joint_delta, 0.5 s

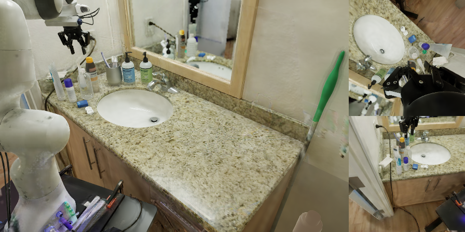R joints 14 17 16 -92 -7 110 15, 581 293 245, 2 -2 -100, -25 97 -2, 54. Camera -312 -538 650, 77 30 -56, 36 -93 0

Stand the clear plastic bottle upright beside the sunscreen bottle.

R500509501514514485487501
